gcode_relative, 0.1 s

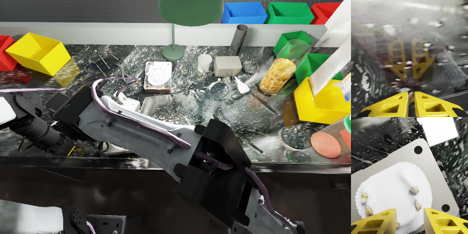R 263 161 85, 35 -7 -93, -30 -95 -5, 25. L 227 374 18, -4 -2 -100, -32 -95 3, 5. Camera 56 -1 559, 49 2 -87, 3 -100 -1

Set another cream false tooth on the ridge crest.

T1 G91 G1 X2.3 Y-15.3 Z0.1 A-0.2 B0.2 C2.0 S26.3
T2 G91 G1 X1.6 Y-6.7 Z10.9 A0.0 B-0.1 C-2.2 S1.2
